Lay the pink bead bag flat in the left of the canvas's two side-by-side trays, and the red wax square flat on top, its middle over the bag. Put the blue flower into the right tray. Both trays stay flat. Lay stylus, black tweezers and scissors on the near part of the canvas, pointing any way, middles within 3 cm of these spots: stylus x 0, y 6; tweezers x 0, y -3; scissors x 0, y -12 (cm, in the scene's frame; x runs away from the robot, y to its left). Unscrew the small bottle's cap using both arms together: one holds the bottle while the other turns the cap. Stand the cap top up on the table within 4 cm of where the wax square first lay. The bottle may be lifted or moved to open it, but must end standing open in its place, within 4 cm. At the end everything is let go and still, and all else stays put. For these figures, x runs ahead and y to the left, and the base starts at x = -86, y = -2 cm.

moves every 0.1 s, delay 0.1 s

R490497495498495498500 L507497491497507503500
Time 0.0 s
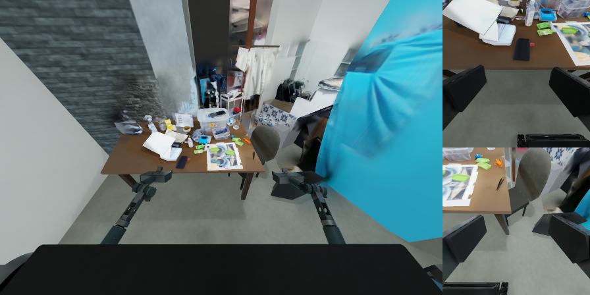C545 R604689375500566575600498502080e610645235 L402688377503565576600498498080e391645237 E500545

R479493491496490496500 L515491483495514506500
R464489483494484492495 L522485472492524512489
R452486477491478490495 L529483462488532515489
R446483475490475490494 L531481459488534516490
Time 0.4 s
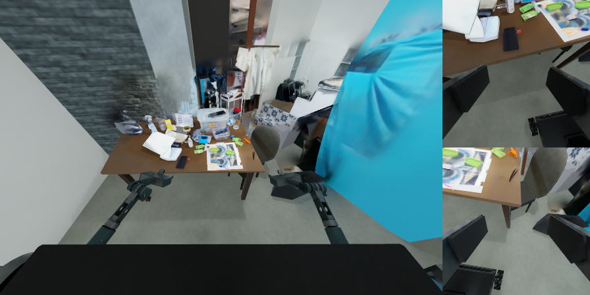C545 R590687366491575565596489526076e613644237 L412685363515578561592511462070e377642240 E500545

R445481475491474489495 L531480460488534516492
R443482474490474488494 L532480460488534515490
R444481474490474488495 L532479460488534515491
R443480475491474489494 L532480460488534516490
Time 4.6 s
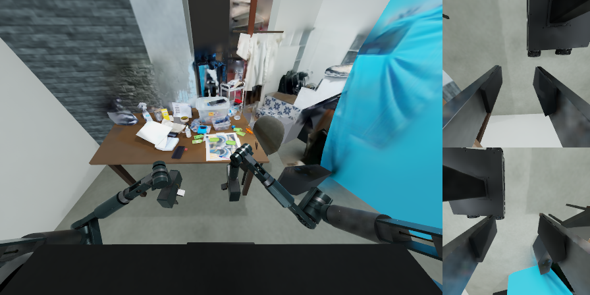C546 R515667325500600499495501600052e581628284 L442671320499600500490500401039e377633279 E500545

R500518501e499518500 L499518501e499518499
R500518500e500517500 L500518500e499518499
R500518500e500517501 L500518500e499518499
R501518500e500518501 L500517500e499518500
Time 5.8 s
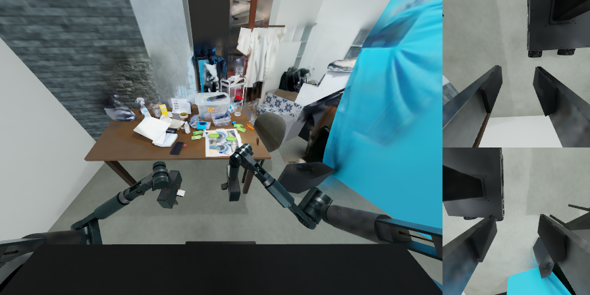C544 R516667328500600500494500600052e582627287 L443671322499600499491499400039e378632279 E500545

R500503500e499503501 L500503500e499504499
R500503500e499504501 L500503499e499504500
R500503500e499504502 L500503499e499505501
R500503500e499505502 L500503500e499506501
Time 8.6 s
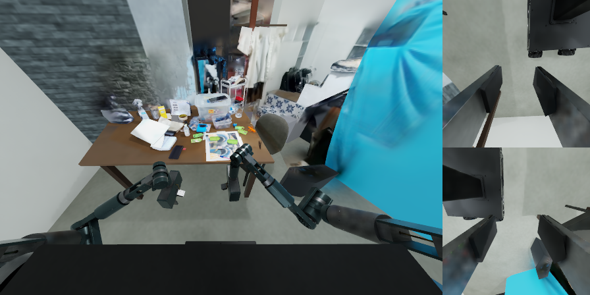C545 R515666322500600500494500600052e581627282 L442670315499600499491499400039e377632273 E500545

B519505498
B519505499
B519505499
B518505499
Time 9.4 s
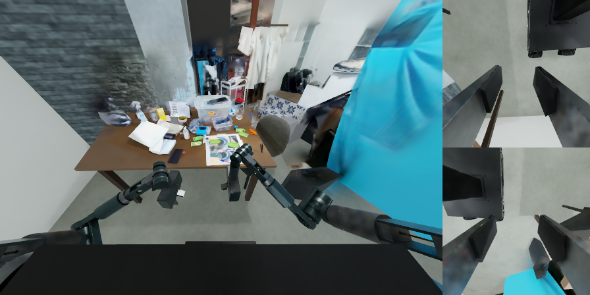C545 R512667328500600500494500600052e579628287 L439671321499600499490499400039e375633280 E500545

B519504498
B519505498
B518505499
B518505499
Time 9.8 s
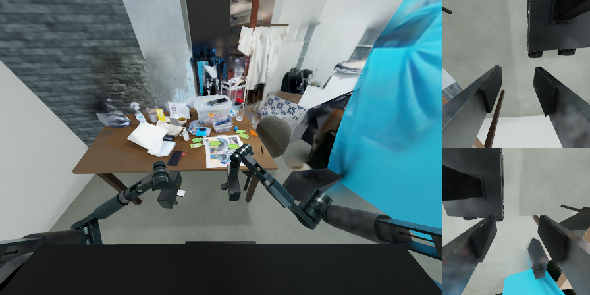C545 R512664326500600500493500600052e579625285 L439669319499600499491499400039e375630276 E500545

B518505499
B518505499
B519505499
B519504499
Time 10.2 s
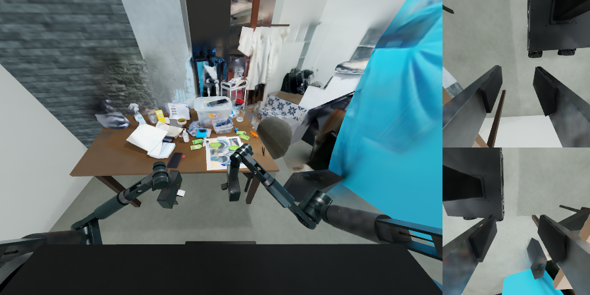C545 R513666326500600500494500600052e579627285 L440670320499600499490499401039e375632279 E500545

B519504498
B518504498
B518505499
B518505499
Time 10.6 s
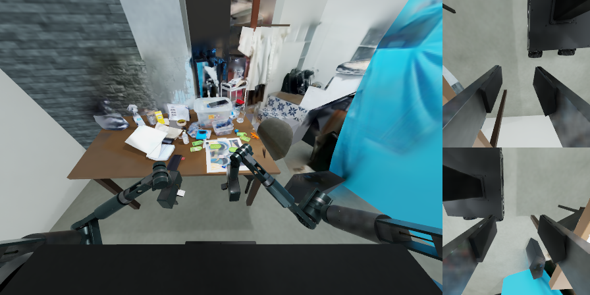C545 R516664328500600500494500600052e583625287 L443669322499600499491499400039e379630280 E500545

B518505499
B519505499
B519505499
B519505499
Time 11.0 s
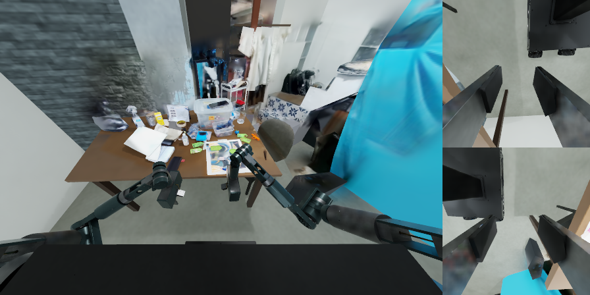C545 R515666327500600500494500600052e582627286 L442670320499600499490499400039e378632279 E500545

B519505499
B518504498
B518504498
B518504499
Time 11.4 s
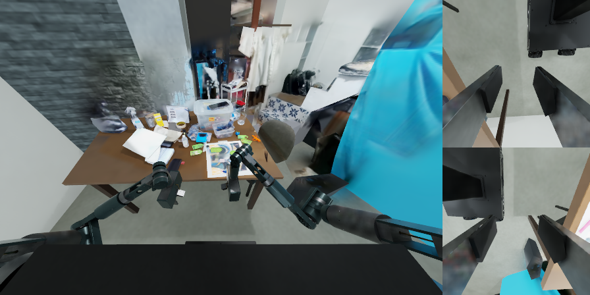C545 R515666327500600500494500600052e582627286 L442671320499600499491499400039e378632278 E500545

B518505499
B519505499
B519505499
B519505499
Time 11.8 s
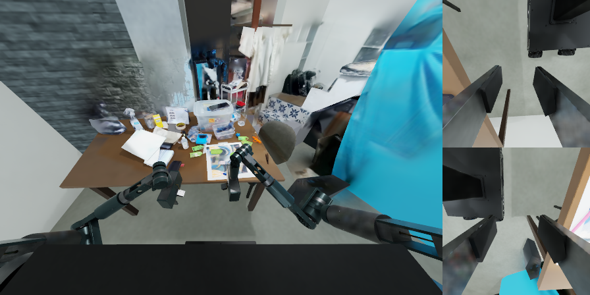C545 R514666327500600500494500600052e580627287 L441670321499600499491499400039e376632279 E500545

B518505499
B518505499
B518504498
B518504498
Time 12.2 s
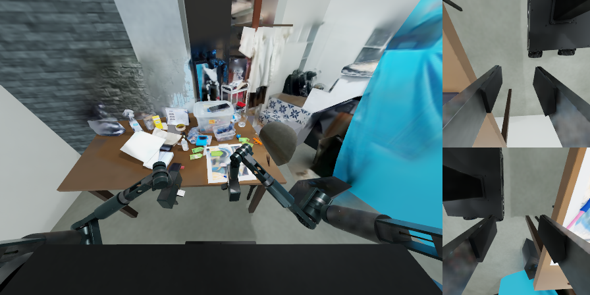C545 R515666329500600500493500600052e582627288 L442670322499600499491499400039e378632279 E500545

B519504499
B519505499
B519505499
B519505499
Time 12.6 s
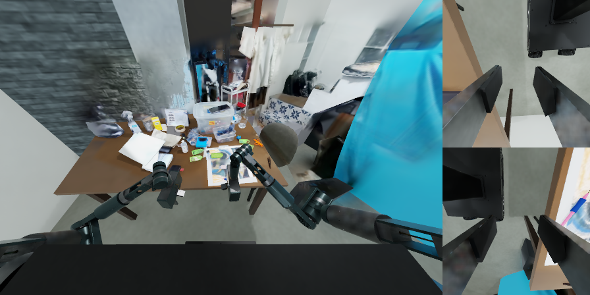C545 R515666328500600500494500600052e581627287 L442670321499600499490499400039e377632279 E500545

B518505499
B518505499
B518505499
B518504498
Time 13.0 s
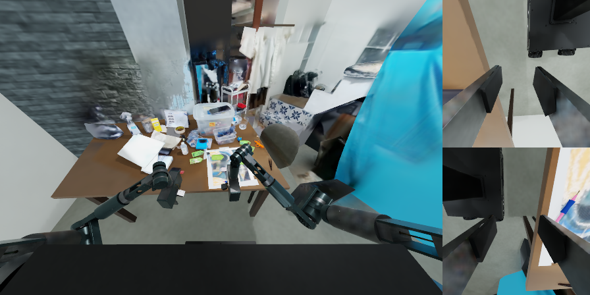C545 R514666327500600500494500600052e580627286 L441670321499600499490499401039e376632280 E500545

B519504498
B519504499
B519505499
B518505499
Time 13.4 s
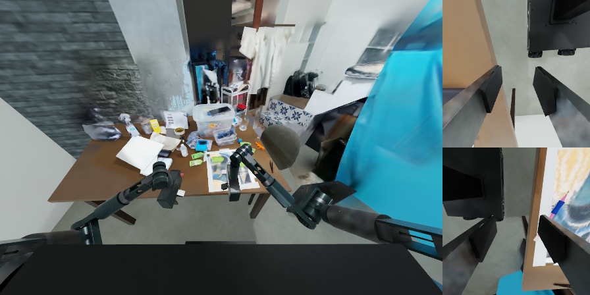C545 R517671328500600500494500600052e584632287 L444675321499600499491499400039e380637279 E500545

B518505499
B518505499
B518505499
B519505498
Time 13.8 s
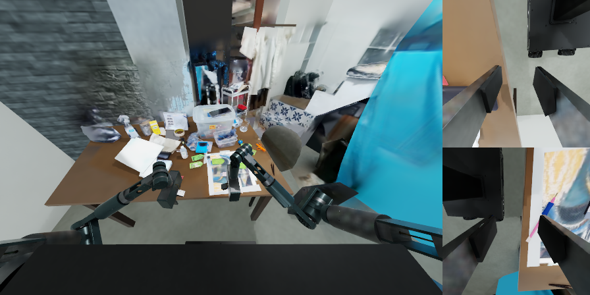C546 R513668326500600500495500600052e580629285 L440672321499600499489499401039e376634279 E500545

B519505499
B519504499
B518504499
B518504499
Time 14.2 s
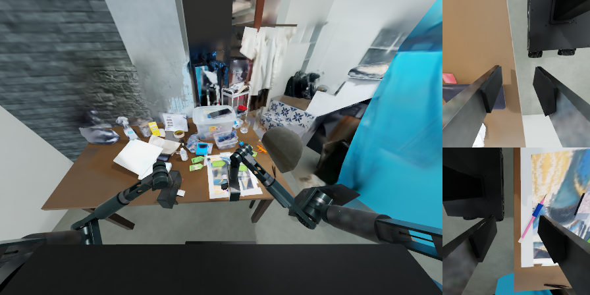C544 R514662328500600500494500600052e580623287 L441667322499600499490499400039e376628280 E500545

B518505499
B518505499
B519505498
B519505498
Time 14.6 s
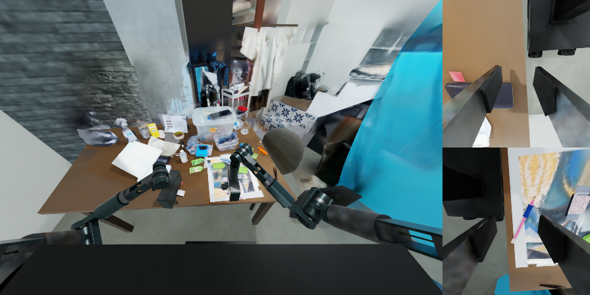C544 R519664330500600500492500600052e586625290 L446668322499600499493499400039e383630278 E500545

B519505499
B518505499
B518505499
B518504499
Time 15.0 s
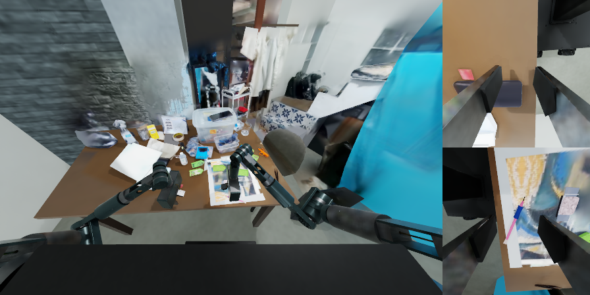C545 R514665326500600500493500600052e581626286 L441670319499600499491499400039e377631277 E500545

B518504499
B519504499
B519505498
B519505498
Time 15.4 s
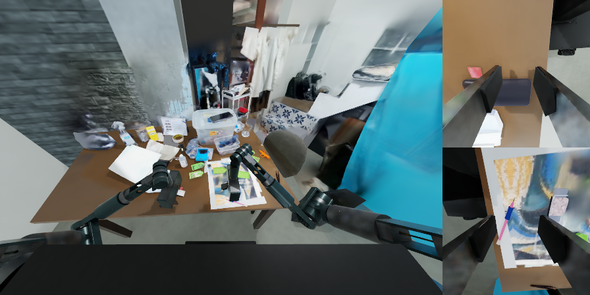C545 R513666330500600500494500600052e580627289 L440670324499600499491499400039e376632282 E500545

B519505499
B518505499
B518505499
B518505499
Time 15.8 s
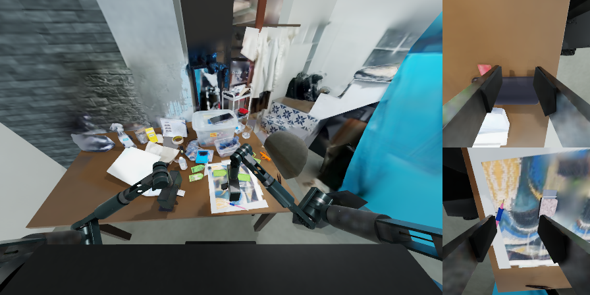C545 R514666327500600500495500600052e580627286 L441671321499600499490499401039e376632279 E500545

B518505499
B518505499
B519504499
B519504499
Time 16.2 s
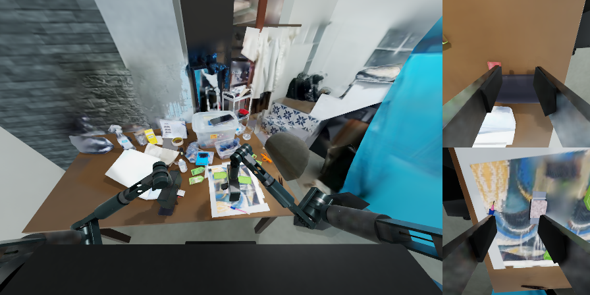C544 R510662328500600500495500600052e576623287 L437667322499600499490499401039e372628281 E500545

B519504498
B519505498
B518505499
B518505499
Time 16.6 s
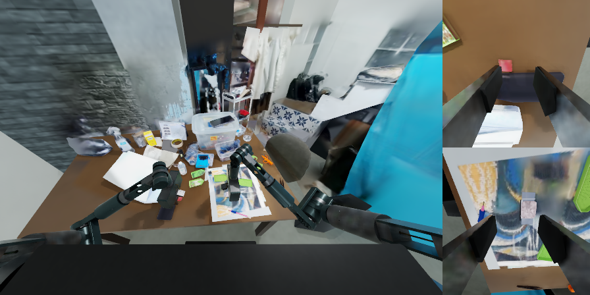C544 R512665329500600500495500600052e578626287 L439669324499600499489499401039e374631282 E500545

B513504499
B509502499
hold
hold
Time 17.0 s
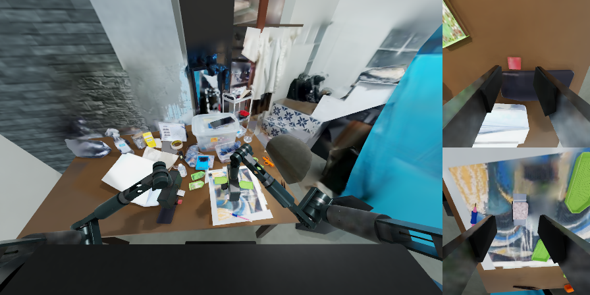C545 R515667325500600500494500600052e581628283 L442672318499600499490499401039e377633277 E500545

hold
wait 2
R500510502 L503507501
R499519502499499500500 L506512501
R499527502499498499500 L506517500
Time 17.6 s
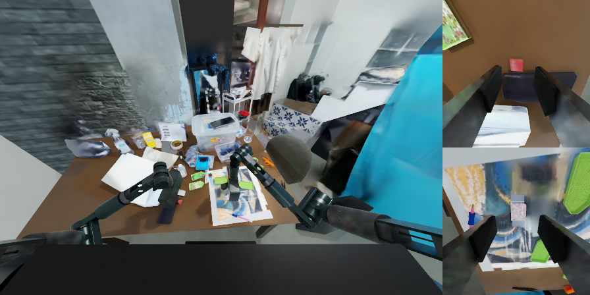C545 R514670325499600499494501600052e582629283 L443674319499600500490500400039e378634276 E500545

R499533503 L507520501501500499500e509511487
R500527501 L504517500e509511485
R500519499e506502500 L502514498
R500510499500499500467e506500503 L501508499
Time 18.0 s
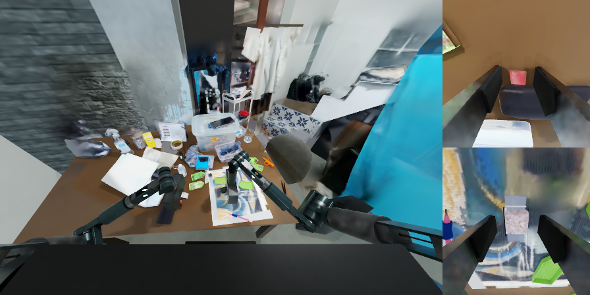C545 R514682325500600499492501600052e583630281 L445681319500600501490501401039e380637272 E500545

R501503500500499500467 L500503499
R501501500500500500489 Le506504496
R500501500500500500492 Le506504496
R500501500500500500492
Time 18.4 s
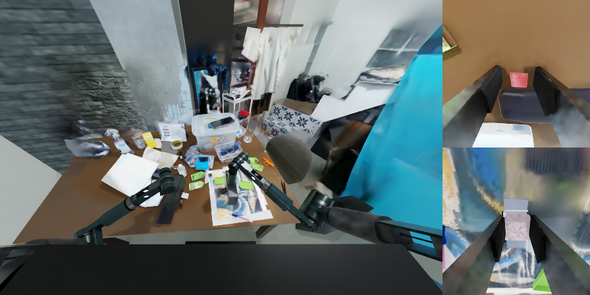C545 R514682326499600499492501600027e584630281 L445681319500600501490501401039e381637271 E500545

R500501500500500500492
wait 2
L500502500
L500503500
L500503500
L500504500
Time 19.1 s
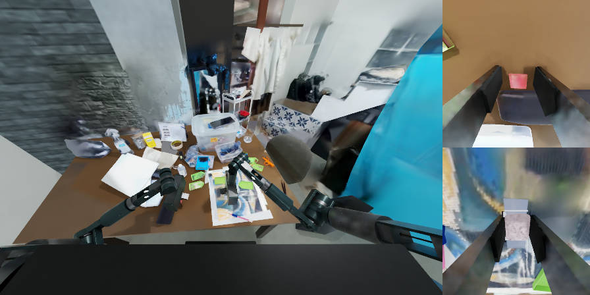C545 R514682326499600499492501600027e584630281 L445682319500600501490501401039e382638270 E500545

L500504500e507506493
L500504500e509506492
L501504499
L500500500
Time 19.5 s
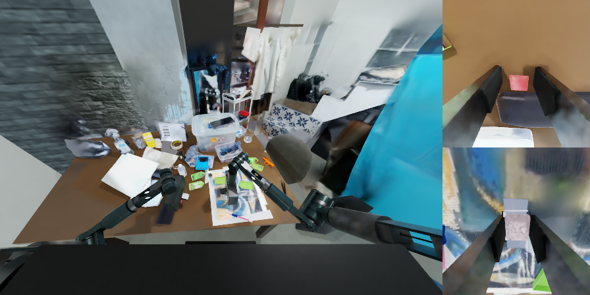C545 R514682326499600499492501600027e584630281 L445683319500600501490501401038e383639268 E500545

L500500500
hold
L500500500
L500499500
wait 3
R500492500 L500501500500500500472
R500483500 L500501500500500500472
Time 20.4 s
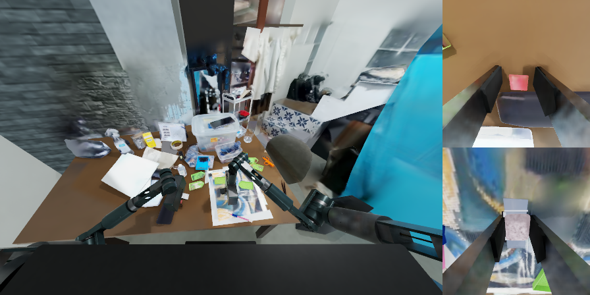C545 R514682325500600499492501600027e583629283 L445683319500600501490501401022e383639268 E500545

R493480515 L500501500500500500489
R486479528 L500501500500500500489
R479487539 L500501500500500500489
R476498546500501500490 Le506504494
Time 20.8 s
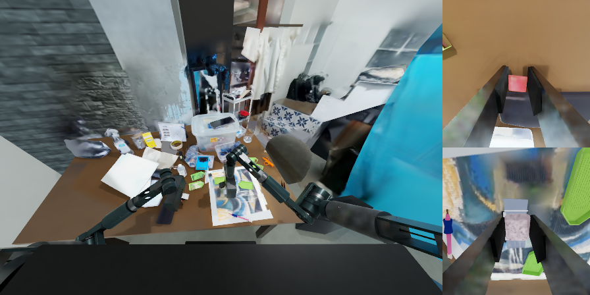C545 R510675336501600498492502600028e577622289 L445683319500600501490501401022e384639268 E500545

R478501542e474464525 L500492500e509504497
R479503538e475462523 L501483499
R488507524 L500482500
R494510509 L500483501
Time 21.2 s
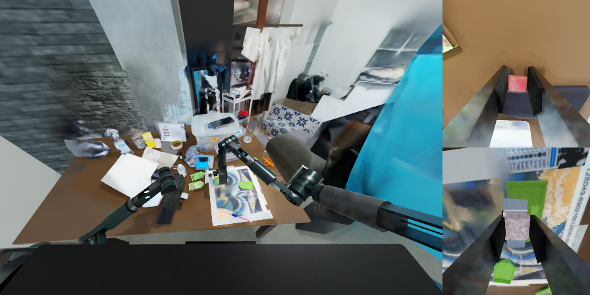C545 R501676353500600500493500600028e567610297 L445678318500600500490500400022e386640268 E500545

R499508503 L500491501
hold
hold
hold
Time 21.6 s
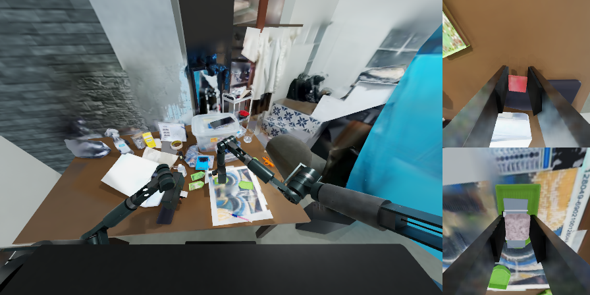C545 R502679352501600498493502600028e565607297 L445675319500600501490501400022e386639269 E500545

R497503501
R495506502500499500490
R497504501500499500515
R500501500500500500515
R501490500 L509501505500499500490
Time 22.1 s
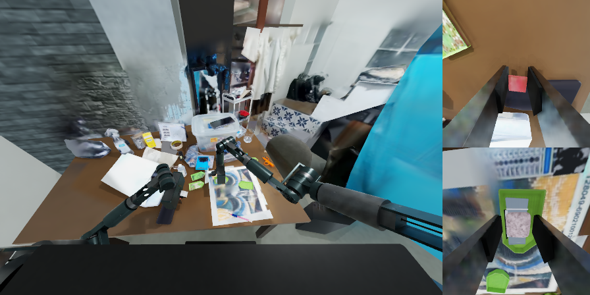C545 R500680353501600498492502600042e565607298 L445675319500600501490501401022e388639270 E500545

R500480500e507494508 L518500510500497500490
R515474506501503504500e528505510 L531499519500495500490
R533471513502506507500 L542500526500494500490e544495519
R548486518503509510500 L548499530500493500490e547490522
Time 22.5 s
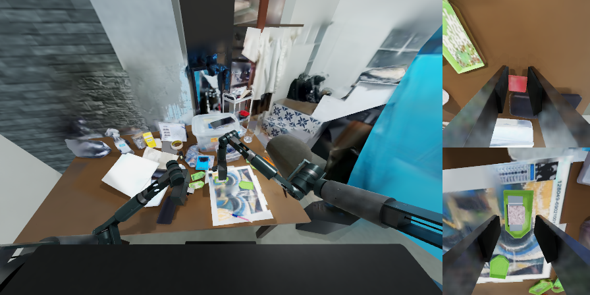C545 R504663358494600500496500600042e574605302 L456671328499600500497500400022e398633278 E500545

R556500520503512513500 L551499530500492499490
R557504526502513514505 L551498531501492500490
R553503533502513514505 L551498530500492500490
R547502540502512513500 L551498531500493500490e535467532
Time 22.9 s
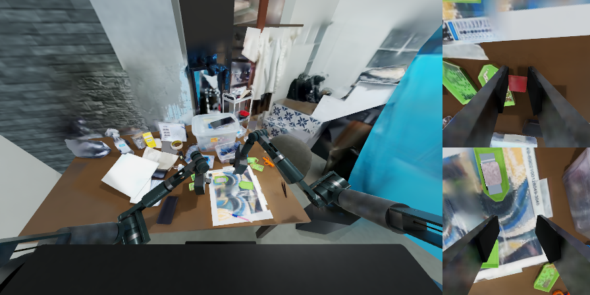C545 R526663369473596507514497599047e595614300 L478671342500600500510500401022e418625288 E500545

R542502544502512513500 L551498531500493500490e533461534
R536502549502512512500 L545500530501493500490
R533502551502511512500 L542503526501493500490
R528502547502510512506 L525509515500496501490e512465525
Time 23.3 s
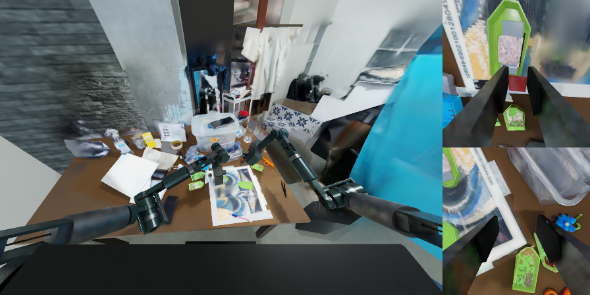C545 R543668387457589516532499595047e605618297 L501677351501600500521500402022e432615297 E500545

R525500545502510511506 L505512509
R517500532501507508500 L501509503
R511500520500504505500 L499502501
R505500509500502502500
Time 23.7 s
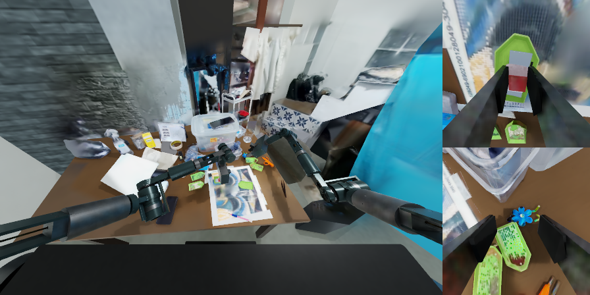C545 R552669402448583523542501591052e605615300 L502680354499600501522501402022e434608302 E500545

R501500502
hold
hold
hold
R496506502 L500501500500500500514
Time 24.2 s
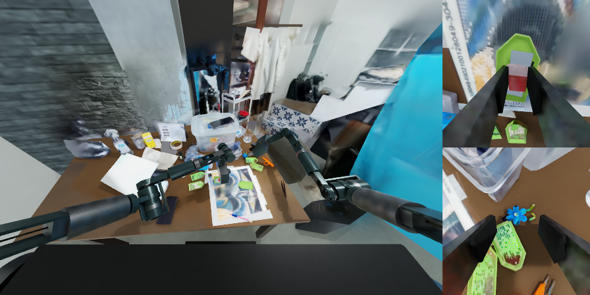C545 R553668402448582524543501590052e605614301 L502680354499600501522501402022e434608302 E500545

R492512504 L500500500500500500511
R488516504
R486518505
R488515505 L500494500
